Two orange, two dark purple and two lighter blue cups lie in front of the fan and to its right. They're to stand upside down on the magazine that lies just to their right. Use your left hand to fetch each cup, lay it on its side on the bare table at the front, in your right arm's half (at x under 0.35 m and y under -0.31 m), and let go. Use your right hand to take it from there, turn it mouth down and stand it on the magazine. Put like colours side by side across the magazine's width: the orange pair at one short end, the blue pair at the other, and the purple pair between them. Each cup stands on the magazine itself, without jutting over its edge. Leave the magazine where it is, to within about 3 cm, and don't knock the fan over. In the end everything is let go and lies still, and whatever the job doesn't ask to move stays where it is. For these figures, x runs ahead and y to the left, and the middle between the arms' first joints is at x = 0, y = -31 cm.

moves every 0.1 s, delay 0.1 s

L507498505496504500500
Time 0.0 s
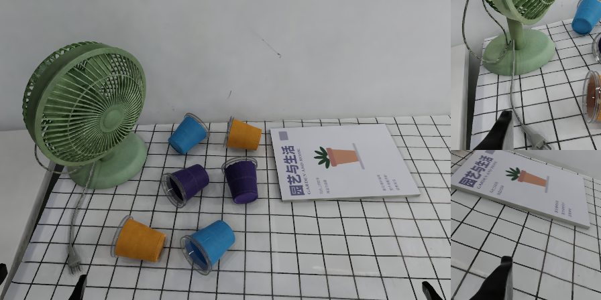C548 R574611291491535593595475519098 L434607292503529596598519492098

L514497509492508501500
L522496514488512501500
L527494517486514501500
L531497520485514501500
L534499521484514501500
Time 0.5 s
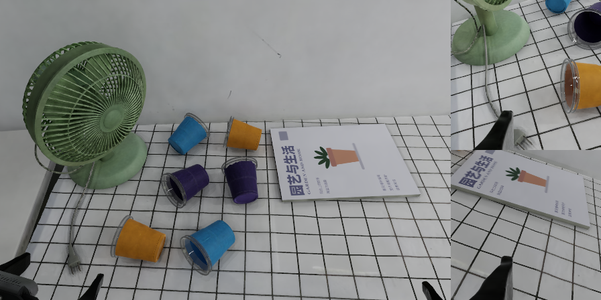C548 R574611291491535593595475519098 L440609295514546588595519476098

L535503520483513501500
L534506518482511502500
L533506517484509502500
L532506516485508502500
L531507515486507503500
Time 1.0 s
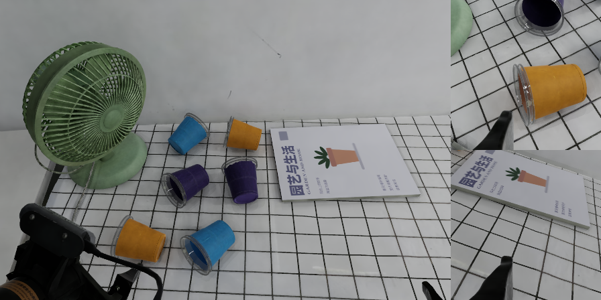C548 R574611291491535593595475519098 L454612302526566570588513455098

L531507514487507503500
L530507512487506503500
L528507511488505503500
L527507510489504503500
L526507509489504503500
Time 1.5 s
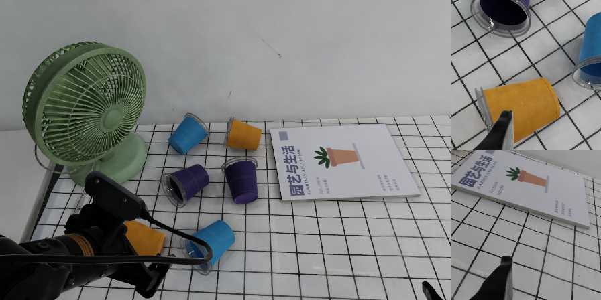C548 R574611291491535593595475519098 L465616307528579554582509444098

L525506509489503504500
L525506508489504504500
L523506506489503504500
L522506505490503504500
L521506504490503504500
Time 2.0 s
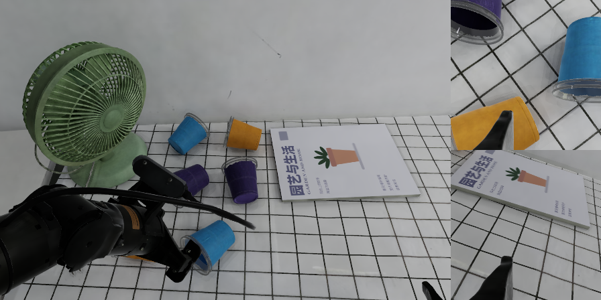C548 R574611291491535593595475519098 L474618310525588541579506438098

L520506504490503504500
L519506503490503505500
L518506503491503505500
L516505502491503505500
L514504501492503504500
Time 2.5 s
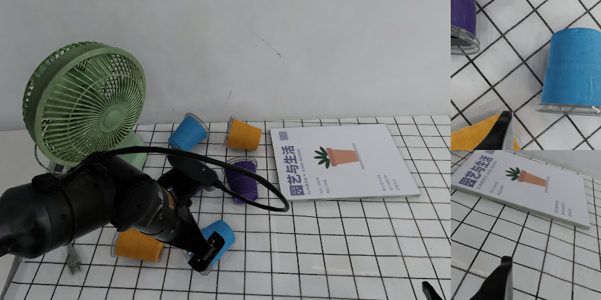C548 R574611291491535593595475519098 L481621313520594529576504435098

L510503500494502503500
L510503499494503503500
L510503500494503503500
L509502499495502502500
L508502499495502502500
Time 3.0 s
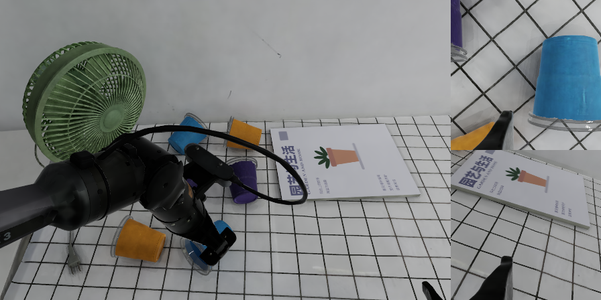C548 R574611291491535593595475519098 L485622314516596521574503432098

L508502499494502503500
L509502499494502503500
L509502499493503503500
L507501498495502502500
L505501498497502501500
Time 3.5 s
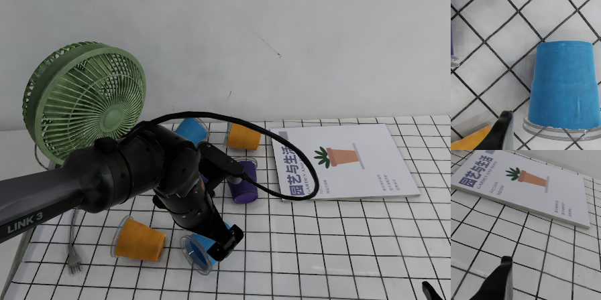C548 R574611291491535593595475519098 L487623314513598515572501431098

L504500497
L504500498
L504500498
L503500498
L503500498
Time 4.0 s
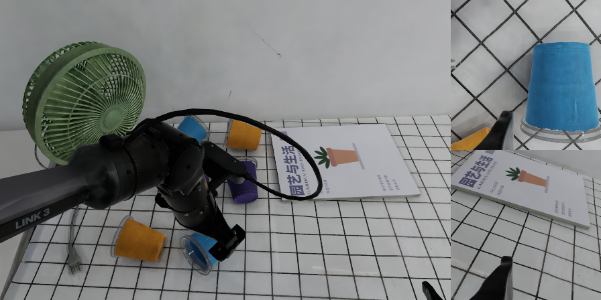C548 R574611291491535593595475519098 L487623314512598514572501430098

L502500499
hold
hold
hold
L497514505500498500500
L493528509500496500500
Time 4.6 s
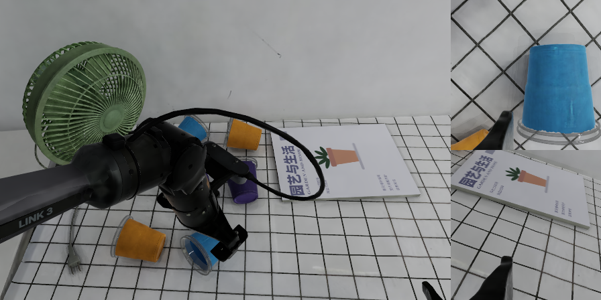C548 R574611291491535593595475519098 L488623314513598513571500430098

L492529509500496500500
L494533509501497499500
L497535509
L500534507
L501530505
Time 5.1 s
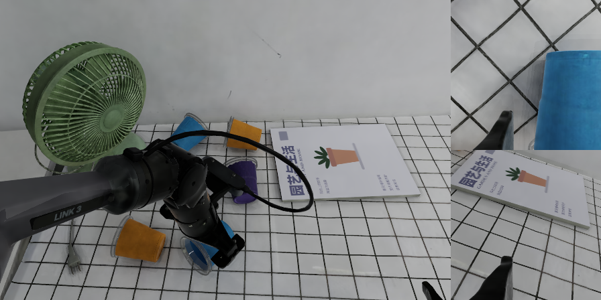C548 R574611291491535593595475519098 L487635316512599512573500431098

L500522504501499499490
L500517503501499499490
L499512502501499499460
L499507502501499500460
L498505501500499500468
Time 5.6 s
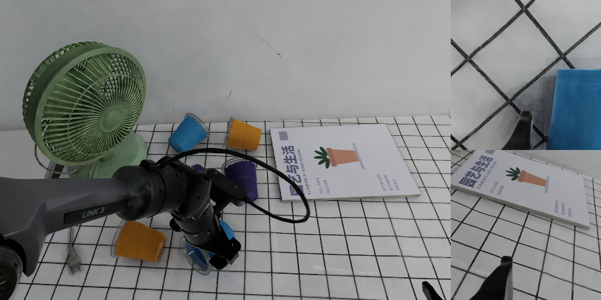C548 R574611291491535593595475519098 L488643317512598512573499432068

L498504501500499500482
L502487501501501499482
L507470500502503499482
L517473492501507500490
L527483484499510500490
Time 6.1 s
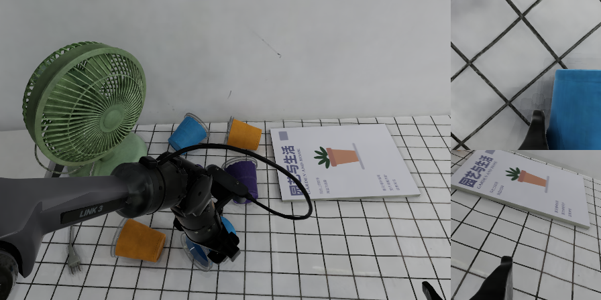C548 R574611291491535593595475519098 L489639317513598512572499430061

L531493480499512501490
L532496481499511500490
L530498482500510500490
L528498483500510500490
L527499484500509500490
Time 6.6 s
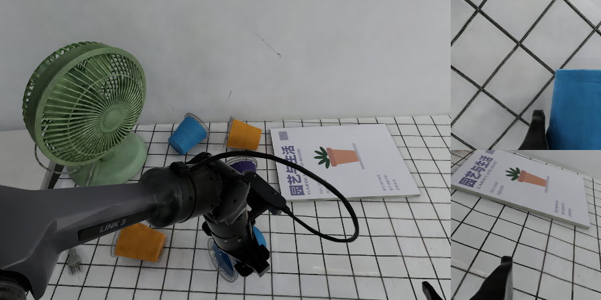C548 R574611291491535593595475519098 L502636309515598510560499420061

L526499485500509500490
L524500486500509500490
L523500486500509500490
L522500487501508500490
L521500488501508500490
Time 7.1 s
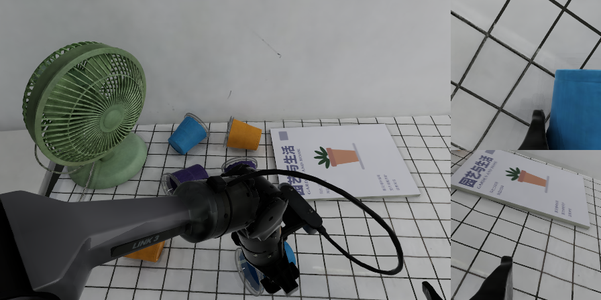C548 R574611291491535593595475519098 L513636303516598508549499413061

L519500489501508500490
L518500491501508500490
L516501491501508500490
L516501491501508500490
L514501491501507500490
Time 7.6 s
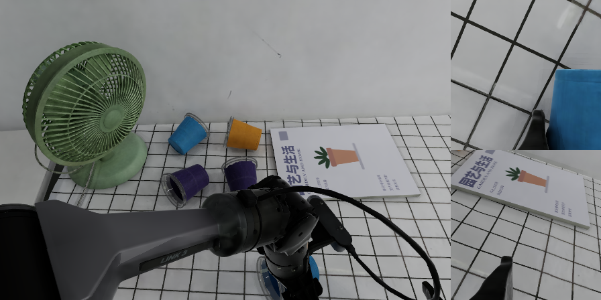C548 R574611291491535593595475519098 L522636298518598506538499408061

L514500492501507500490
L511502494501506500490
L508505496500505501490
L504505498500503501490
L501505499
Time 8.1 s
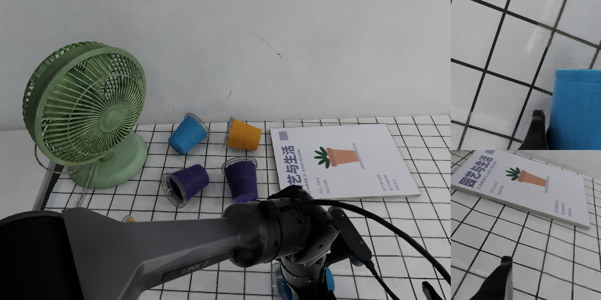C548 R574611291491535593595475519098 L527637296518598505530500405061

L500506500
L500506500
L499507500
L500509500
L500508500
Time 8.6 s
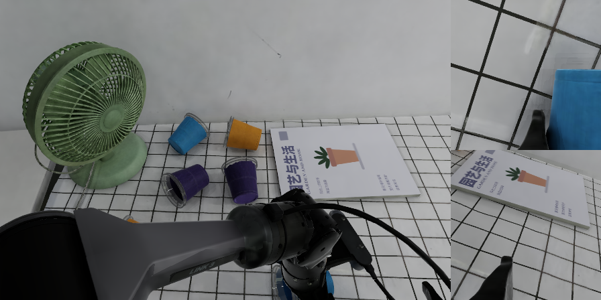C548 R574611291491535593595475519098 L526640295516599505529500404061

L500506500
L500503500
L500502501
L500502501
hold
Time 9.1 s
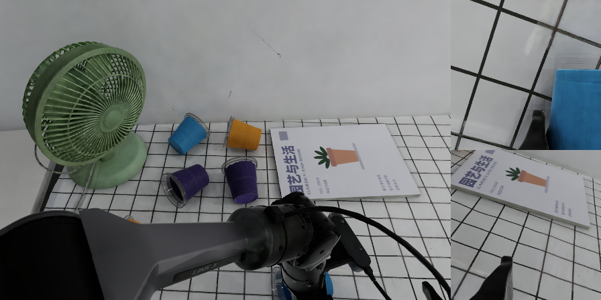C548 R574611291491535593595475519098 L527641295516599505529500404061

hold
hold
hold
hold
L500501500500500500528
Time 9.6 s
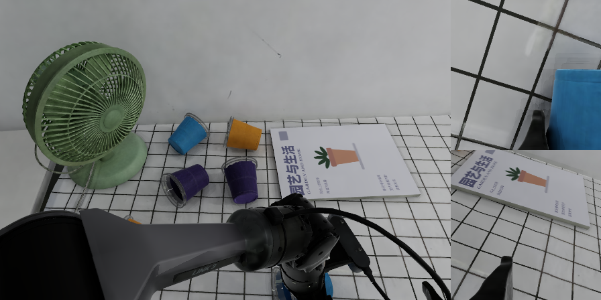C548 R574611291491535593595475519098 L527641295517598505529500404061

L500502500500500500528
R501503500495502504500 L499487501501500499520
R502506500490504507500 L499472502
R502505500490504506500 L499473501
R501502501490504508500 L494465504500498499500
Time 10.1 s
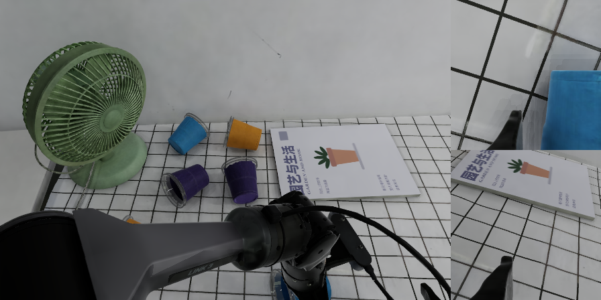C548 R574613290491541591596480519098 L527638295518598506529500404087

R500502502489505511500 L490460506500496498500
R499501502490504511500 L490462506500496498500
R496501502490504512500 L486463513500494498500
R493501502489504514500 L481465519500493499500
R493501502489503513500 L481469520500494499500
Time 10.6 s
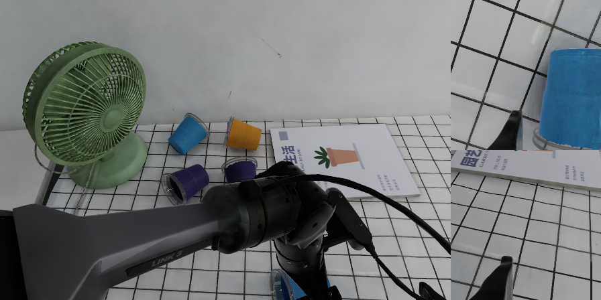C548 R574615290490553584599495515098 L524626298520598506532500405087

R491501502488504514500 L477476525502494500500
R491502503486505515500 L474482528503495502500
R489504503485506516500 L471488530503495503500
R488504503484506517500 L470491530503495503500
R487503504484506516500 L471494529502495503505
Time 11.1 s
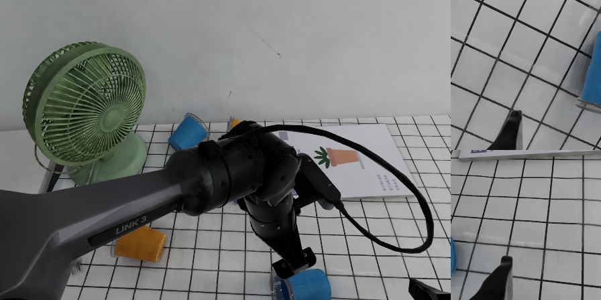C548 R570618290482565573598517509098 L515621308518598509541501409087

R488503504484507515500 L471496528502495503505
R487503504483507514500 L472497526502496503500
R487504504483507514500 L473499526502496503500
R485504504483507514500 L474500525502496503500
R484504503483506514500 L475500524502496503500
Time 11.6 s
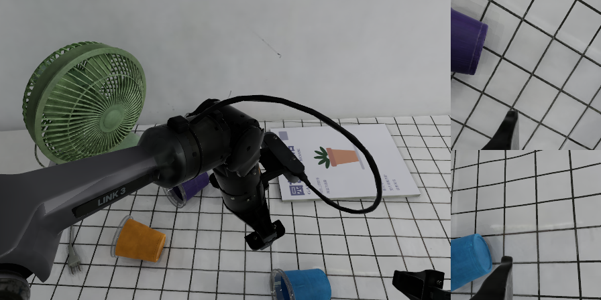C548 R565620291474577559593537493098 L504620319515598512547504412091

R481503503482507515500 L476501523502496503505
R480502503482507515500 L476502523502496503505
R479502503482508514500 L477501523503496502500
R479502503481508514500 L478501524503496502500
R478502502481509514500 L479501523503496502500
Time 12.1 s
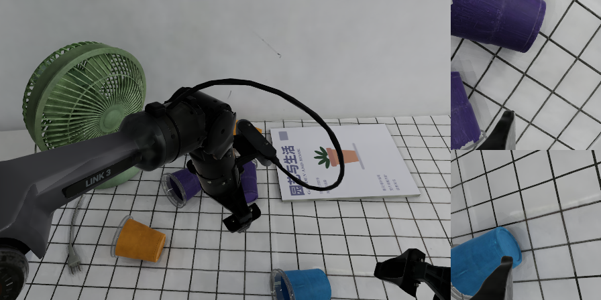C548 R558622292464584542583549473098 L495621327512598515552507415096

R478502502481509514500 L480501522503496502500
R478502502481509513500 L482500522503496502500
R478501502481509513500 L483499522504497502500
R478501502480509513500 L484499521504497502500
R478500501480509513500 L484499520503497501500
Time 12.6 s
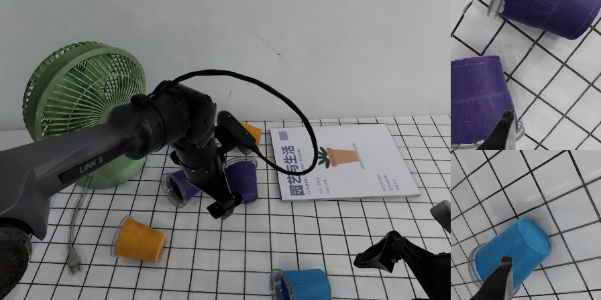C548 R551624293455585525569552449098 L488623334508598517556510418096

R479500501480509513500 L485498519503496501500
R479500501480509513500 L485498518503496501500
R480499502480509512500 L487498517503497501500
R480499502479509512500 L487499517503497502500
R482499502479509512500 L488498516503497502500
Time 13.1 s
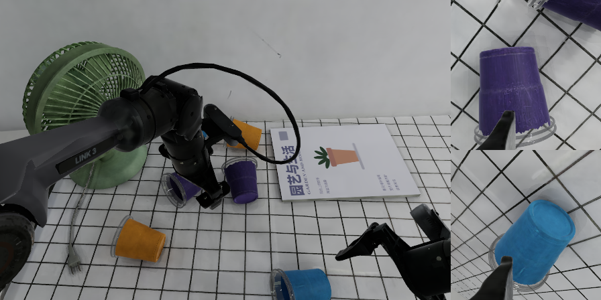C548 R544626293444582508553543428098 L483623339507598519560512421096

R483498501480509512500 L489498514503497501500
R488497501486507509500 L492497511503497501500
R489497502487507508500 L493497510503498501500
R490497502486507509500 L493498510502497501500
R492497502488506508500 L494498510502497501500
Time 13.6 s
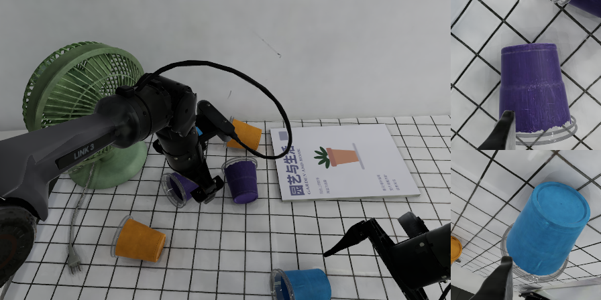C548 R539627292435576497541531414098 L480624342505598521561514422096

R492497502487506508500 L493498510502497500500
R491497503486506508500 L493498509502497500500
R491497503485507509500 L493497510502497500500
R491496503485508509500 L493498510502497501500
R493496503490506507500 L495498508502497501500
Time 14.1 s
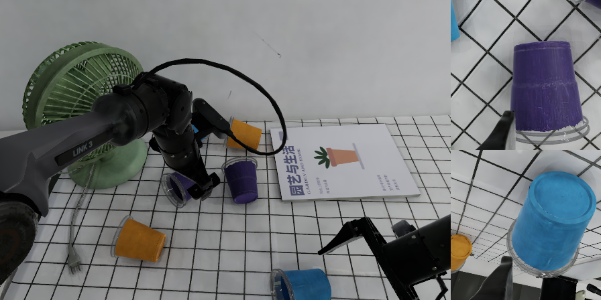C548 R536627292428569489531518407098 L478624344504597522562515423096

R496496502494503505500 L496497506502498501500
R497496502497501503500 L497497506502498500500
R498496502498501502500 L498497505
R498496502498501502500 L498497505
R498497502 L497497505
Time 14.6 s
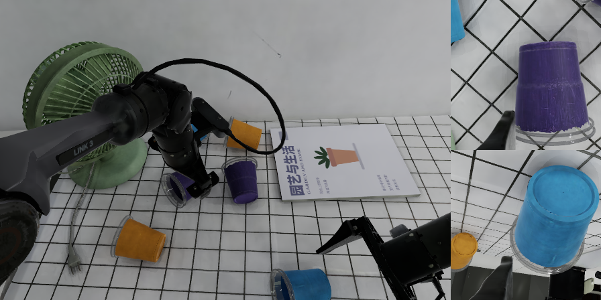C548 R535627293426566488528514405098 L477624345503597523563516424096

R498497502 L498497504
R499498501 L499498503
L500499502
hold
hold
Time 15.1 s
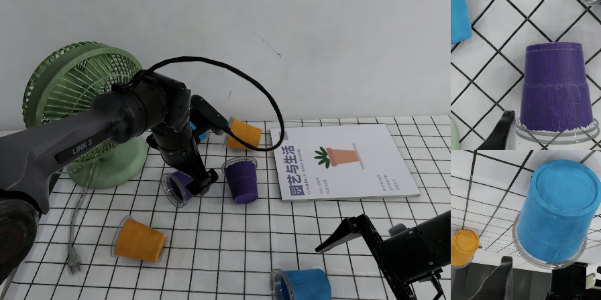C548 R535626293425565487527513405098 L477624346503597524564517425096

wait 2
R495510500505502501500 L497514503501499497500
R489519500510504501500 L494529506502497495500
R491519499509504500500 L494528504501498495500
R488524500508504499500 L496531504501499496500
R484527502508504499500 L498532506501499497500
R483527505507502499500 L499531507
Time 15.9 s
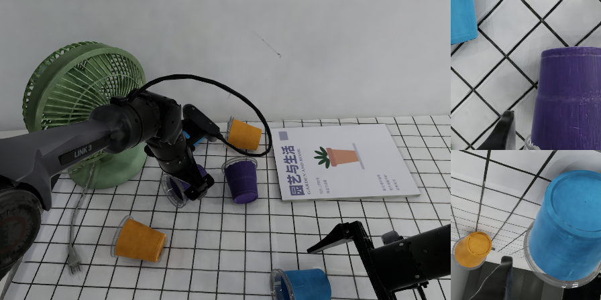C548 R530631294422563498520522405098 L475632349507596528568516428096

R484523508506500499500 L498529505500501500500
R488519505503499498491 L499523503500501500492
R491516503502499498491 L499518501500501500492
R495510502502499498460 L499512499500501501460
R497506501502499498460 L499508498499501501460
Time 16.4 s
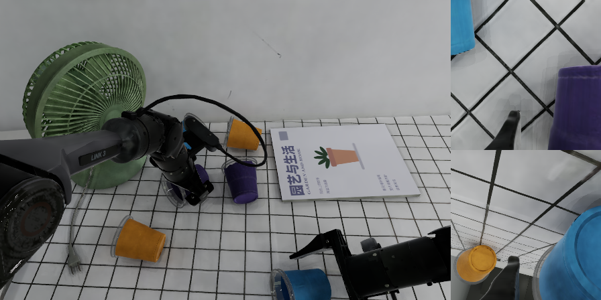C548 R525639297422562502518526405083 L474641352508595529568516429082

R499504501502499498467 L499505497499502501468
R499504500502499498483 L499505496499502501483
R503491503503499497484 L502488496499502500483
R506477506504499496484 L505471496500502499483
R514476517506499491490 L510471485498504499490
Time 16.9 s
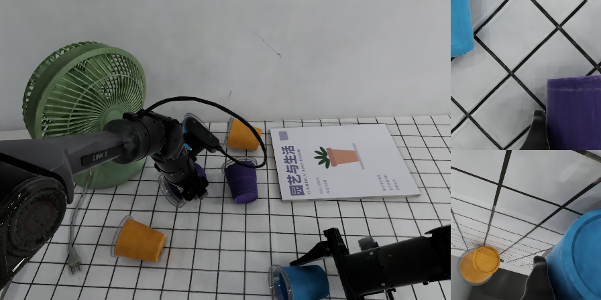C548 R524637298422562503518527405060 L474641352508595529568516428059

R521482526507498487490 L516475476498507499490
R525490532507499484490 L519485469496509500490
R528496535507499483490 L521492464495509500490
R529500536506499483490 L520494463495509500490
R526501531505499485490 L517494468496508500490
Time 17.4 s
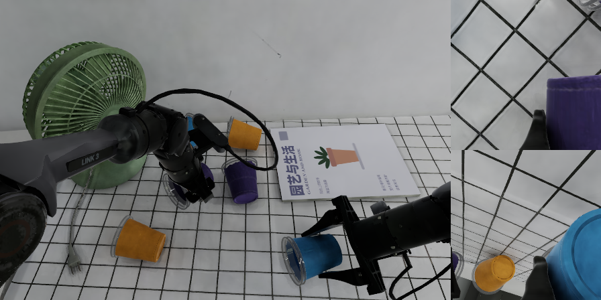C548 R531631309432573506524530408060 L480634345510596527562515423059

R526501532505499485490 L518494470496508500490
R527500534506499484490 L519495469496508500490
R524499530506499486490 L516496472497507500490
R525498531506499485490 L517496471497507499490
R527498534506499484490 L519496470497508499490
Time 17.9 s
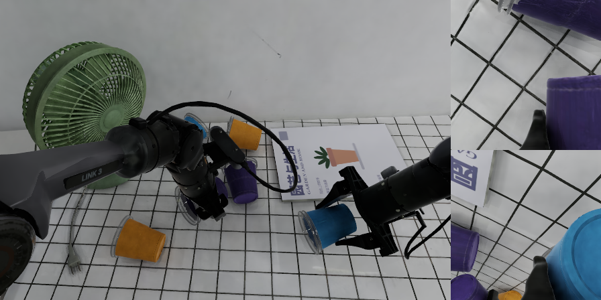C548 R540630321446583509531530410060 L486633335513597523555512417059

R521498527505499487490 L516496476497506499490
R522498527505499486490 L518497475497507499490
R523497530505498485490 L519498473497507499490
R519498524504499488490 L515498477497506500490
R519497526505499487490 L517498477497506500490
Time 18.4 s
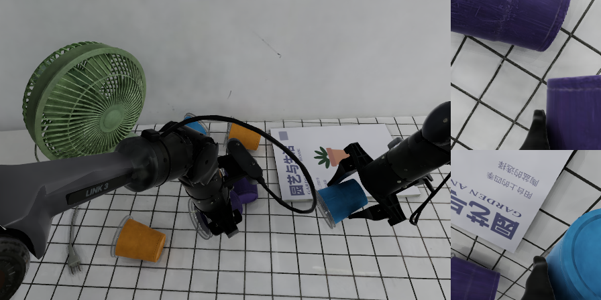C548 R548629334461591514537529412060 L493633327516597520548510413059

R521497529506498485490 L519498475497507499490
R524495536507498482490 L523499472497508499490
R526494537508498481490 L524500471497509499490
R525495536507499480490 L523500472497509499490
R523495535507499480490 L523501472497509499490
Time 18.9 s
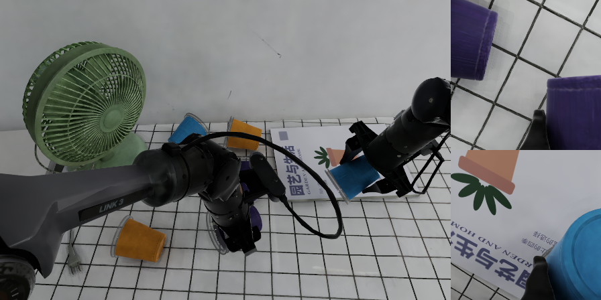C548 R558629347480596520543527414060 L502633320518597516540508409059

R522495534507498480490 L522501473497509499490
R521495533507498480490 L522502474497509499490
R520495532507498480490 L521503475497509499490
R519494532508498480490 L521503476497508499490
R518494531508498480490 L521502477497508499490
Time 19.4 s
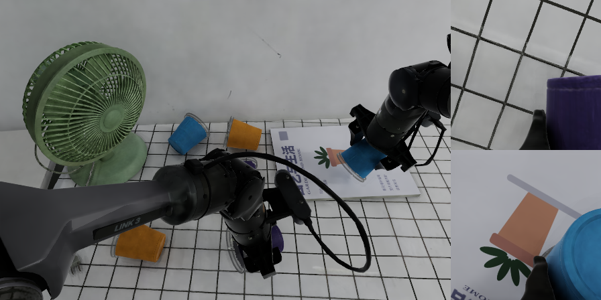C548 R567628360506596526550520416060 L510634311521597512530505405059

R517493530507498480490 L521501479498508499490
R515493529507499480490 L520501480498509499490
R514493528507499481490 L519501480498509499490
R513493526508499481490 L518501481498508499490
R513492525507498480490 L517501481498508499490
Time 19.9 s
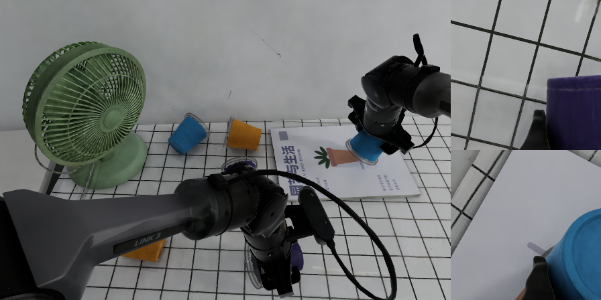C548 R575628371530590533554513417060 L518635304524597508520503402059

R512492524507498480490 L516501482498508499490
R511492523507498480490 L515501483498508499490
R509492522508498480490 L514501484498508499490
R508492521508498481490 L513501484498508499490
R506493518507498482490 L512501485498508500490
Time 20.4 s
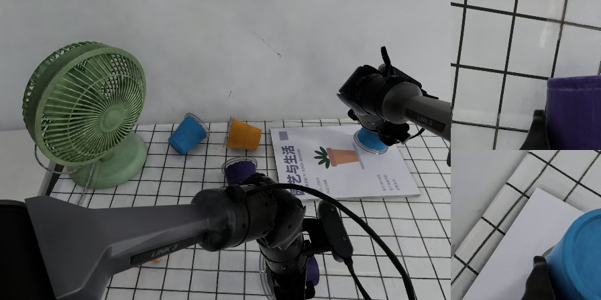C548 R581629379551577539556504417060 L523636299526597505511502401059

R504495516506498484490 L512501485498508500490
R501498511505498489490 L508504488498506500490
R498500508503498494490 L505506489498504500490
R497499505502498497490 L503505491498503500490
R496499505502498498490 L502506493
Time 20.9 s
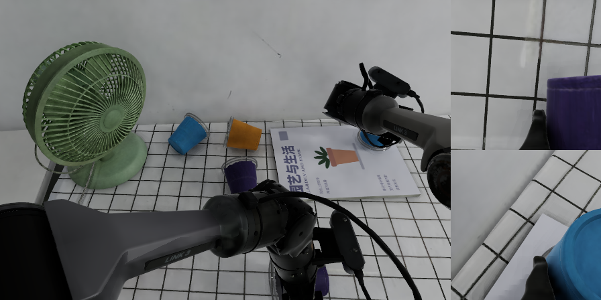C548 R583631383562567542556500417060 L526637297526596502505501400059

R496500504502497498490 L502507494
R496499504502497498490 L501506495
R495500504502497498490 L500508494
R495503504501497498490 L500508494
R495503504501496498490 L500508494
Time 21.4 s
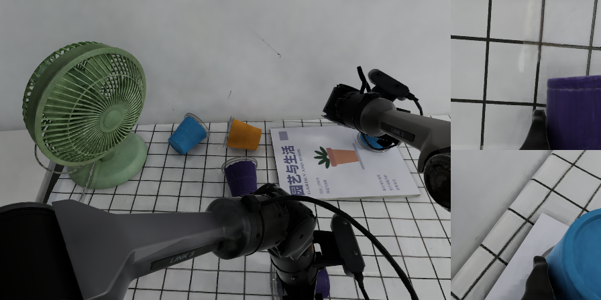C548 R584632383563566541555500417060 L527639296527596502504501400059

R494501504501496498490 L500505494
R494500504501496499490 L500503494
R494500504501496499490 L500502494
R494500503501496499490 L500502494
R494500503501496499490 L500502494
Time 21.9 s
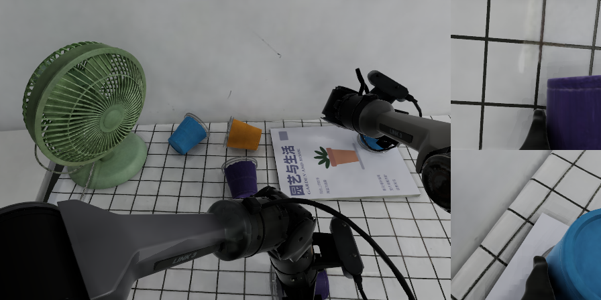C548 R584633383563565542555500416060 L527640296527596502504501400059

R495500503500496499490 L500502495
R496500502 L500501497
R496500501
R497500501
R498500500
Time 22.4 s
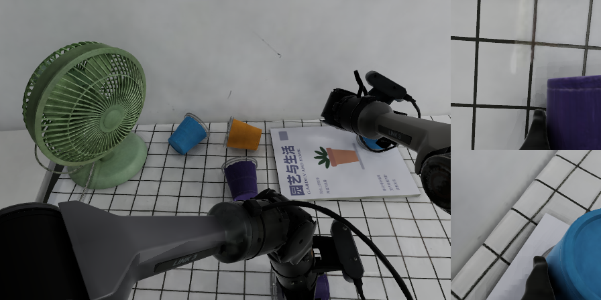C548 R583633383563564543557500418060 L527641295527596501503500400059

hold
hold
R499501500500500500522 L500501499500500500529
R499501500500500500522 L500502499500500500529
R497487495500501501515 L498488503501499500521
R498473490500503501500 L496472507502499500500
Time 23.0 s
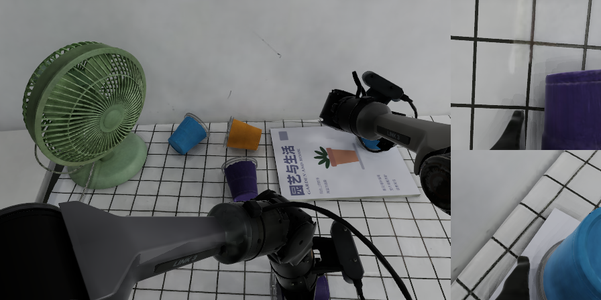C548 R581633384561565545559500419079 L527641295527596500503500400086

R492465480498504504500 L490458506
R486461473497504508500 L486447505502500499500
R481472466495504513500 L475455502499501500500
R478484462494504517500 L466465501497502501500
R484493469494503514500 L469477500497502502500
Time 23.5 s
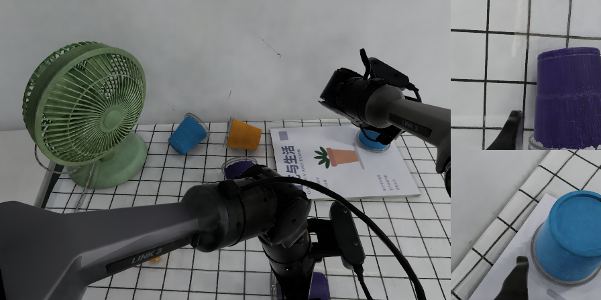C548 R574622376554573542558504419080 L523627295527596501502501400087

R485498467494504514500 L468486501498503502500
R485500464493504515500 L467490504499503502500
R487499470495503514500 L472492505499502502500
R486499469495504514500 L471493507499502502500
R485499466494504515500 L469495508499502502500
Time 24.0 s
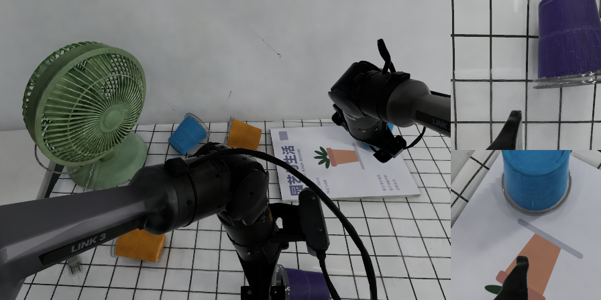C548 R567623362540586533553507416080 L511623297526597499498499400087

R488499471495504513500 L473496506
R488500469494504514506 L472496507500502502500
R487500466494504515506 L469496508500503502500
R491499474495504511500 L475496506
R490500473495504512500 L474497507499502502505
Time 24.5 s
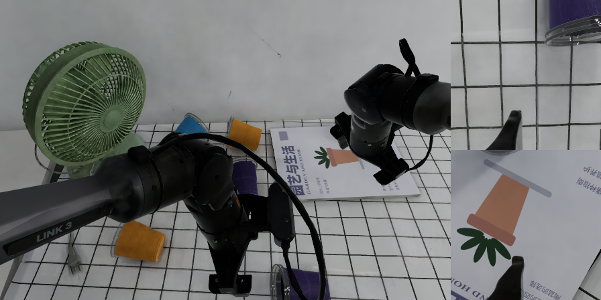C548 R561624349524594523548509413085 L501622301524597498495499400087

R488500469494504514500 L472497507499502502505
R486501463493505517507 L468498508499503502505
R485501462493506518507 L465498509500503502500
R486501464493506518507 L466498508500502502500
R486500466493506518500 L467498508500502502500
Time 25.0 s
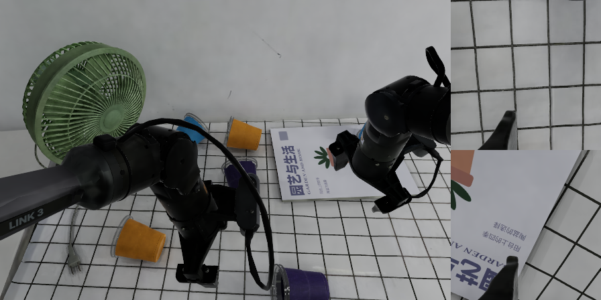C548 R554625334506599514542510410092 L490623305522598498491500400094

R486499467493506518505 L468498507499502502500
R487499469494506517500 L469498506499503502500
R487499470494506517500 L470498505499503502500
R487499472494506517500 L471497505500503502500
R488498473494507517500 L471498504500503502500
